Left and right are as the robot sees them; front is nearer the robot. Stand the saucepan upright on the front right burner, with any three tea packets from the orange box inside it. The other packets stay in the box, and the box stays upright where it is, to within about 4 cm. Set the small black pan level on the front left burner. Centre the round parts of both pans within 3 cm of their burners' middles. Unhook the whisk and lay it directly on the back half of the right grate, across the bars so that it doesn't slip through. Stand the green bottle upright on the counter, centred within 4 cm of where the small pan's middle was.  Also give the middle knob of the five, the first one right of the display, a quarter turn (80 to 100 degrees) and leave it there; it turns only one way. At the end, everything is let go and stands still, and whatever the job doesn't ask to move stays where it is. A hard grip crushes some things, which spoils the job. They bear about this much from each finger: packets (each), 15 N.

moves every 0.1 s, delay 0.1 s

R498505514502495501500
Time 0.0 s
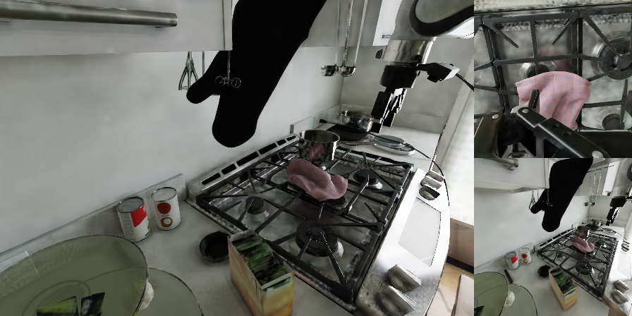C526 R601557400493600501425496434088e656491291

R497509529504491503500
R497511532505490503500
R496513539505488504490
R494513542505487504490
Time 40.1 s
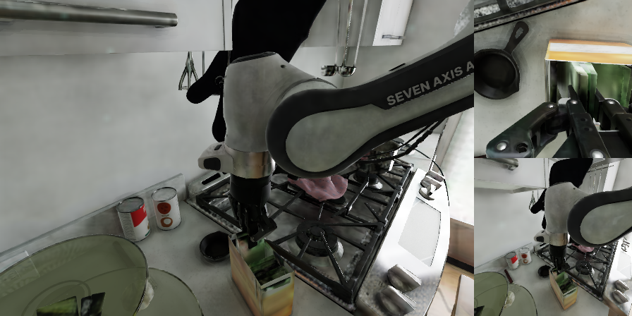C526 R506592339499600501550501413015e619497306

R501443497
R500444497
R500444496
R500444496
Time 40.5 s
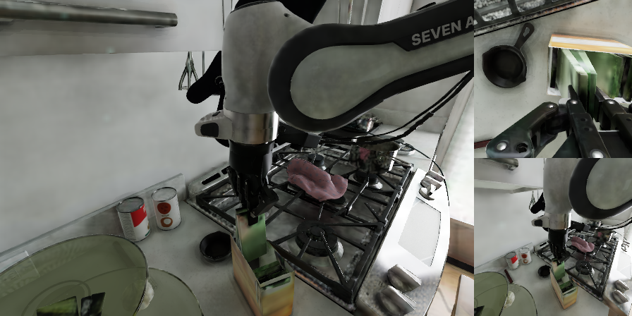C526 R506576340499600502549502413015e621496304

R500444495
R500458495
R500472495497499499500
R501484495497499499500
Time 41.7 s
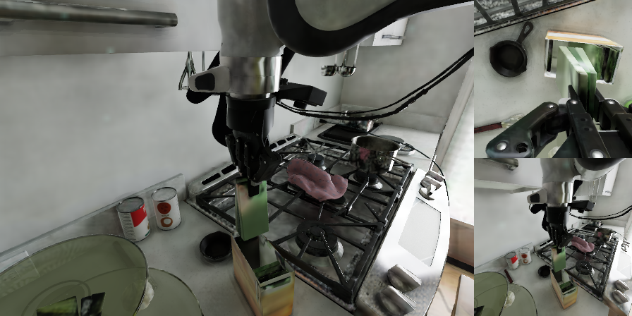C526 R506562338500600500550500413015e621496304

hold
hold
hold
hold
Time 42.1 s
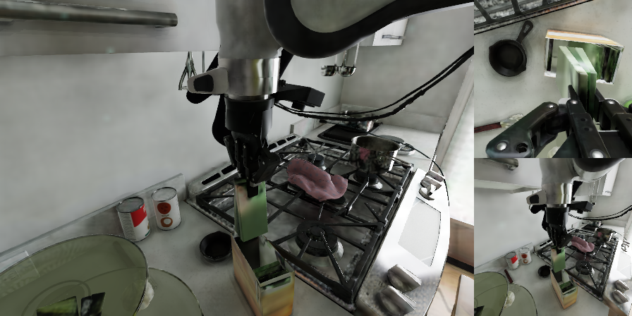C526 R506563338500600499550499413015e620496305

hold
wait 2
R515499504501500500500
R530499508502500501500
R536499510
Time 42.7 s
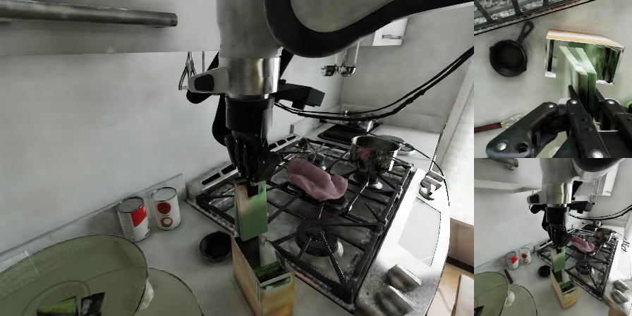C526 R506563339500600499550499413015e621496304

R547500511503501502500
R552501511504501502500
R555503511504501503500
R545504508503500503500
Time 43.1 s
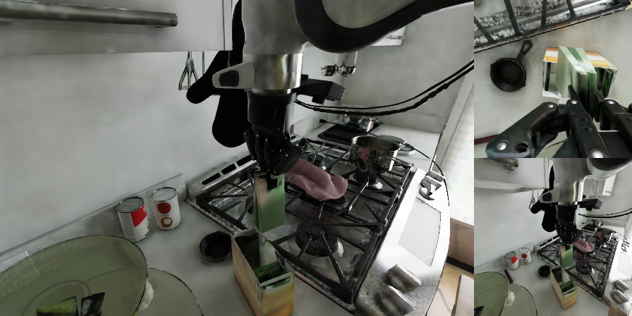C526 R517561343501600501550500413015e629493302

R546504509503500504500
R547505510504500504500
R551505513504501504500
R543505510503501504500
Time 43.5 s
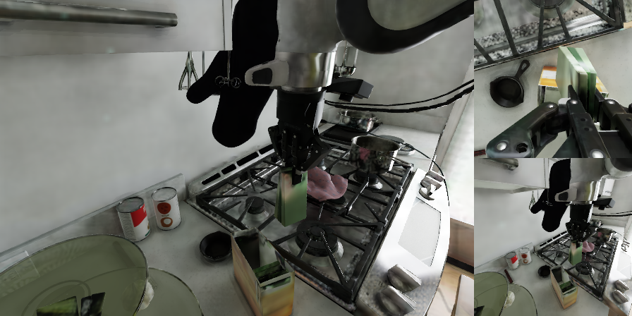C526 R529561346501600503549502413015e639491297

R543504512504501504500
R544505514504500505500
R548505518505500505500
R540505515505500504500
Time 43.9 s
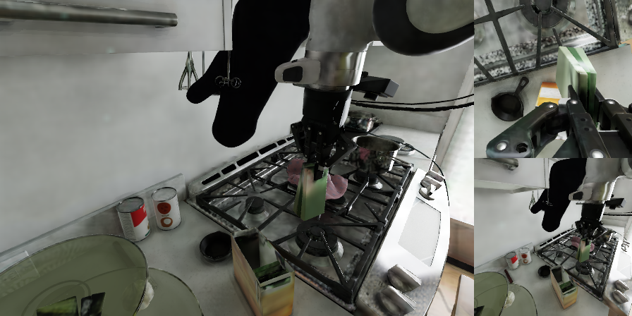C526 R540561350499600505549505413015e648491292

R541504517505500504500
R542504520506500504500
R546505525507500504500
R539505521506500503500
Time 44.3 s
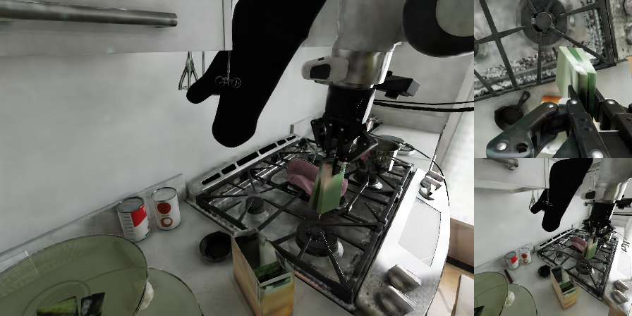C526 R551561354497600507548507412015e656491288

R539505523507500503500
R538505525507500504500
R541505530508500504500
R534505524506500503500
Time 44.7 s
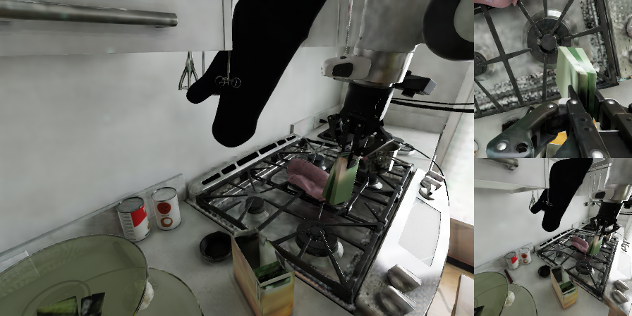C526 R561561361495599510547511412015e662492285

R534504526507500503500
R534504528507499503500
R537504533508499504500
R531505526506500503500
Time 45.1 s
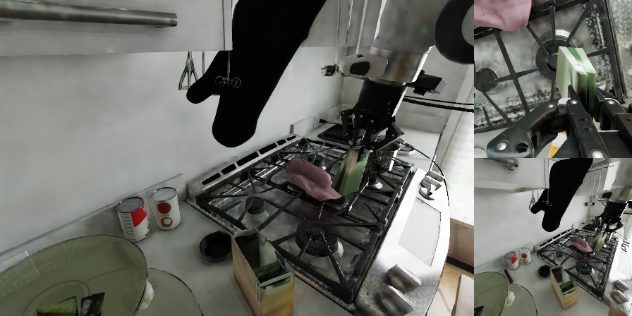C526 R570560369493599514546515413015e666493282

R530505527506500503500
R530504530507500503500
R532504535508499504500
R527505528507499503500
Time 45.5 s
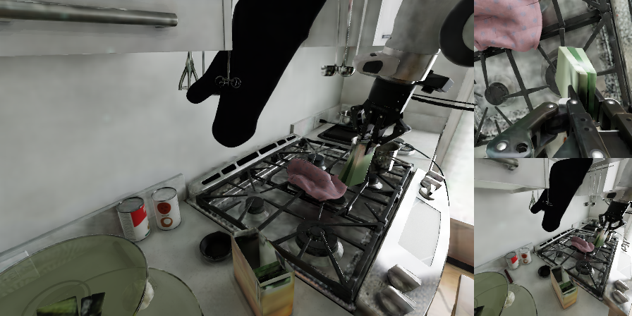C526 R579560378491598518545520413015e669494280

R528505528507499503500
R528504529507499503500
R531504534507500503500
R526504527506500503500
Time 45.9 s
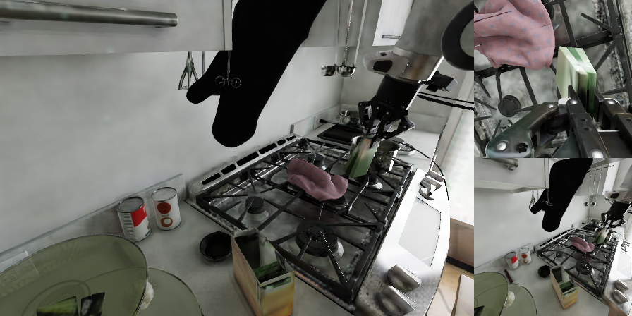C526 R587560387489597522544524413015e670495280

R526505528506499503500
R527504530507499503500
R530504534507499503500
R524505527506499502500
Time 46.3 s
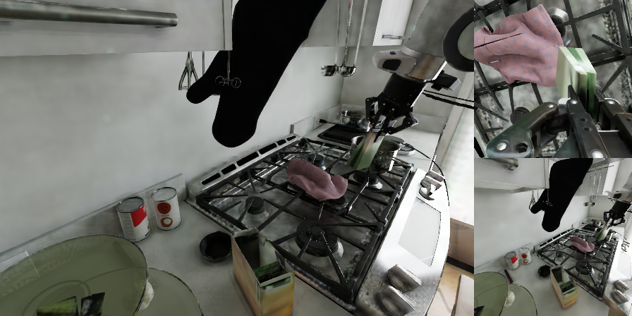C526 R595560397487596526542529414015e671495280

R524505528506499502500
R524506531506499501500
R528506536506500502500
R523506530505500501500
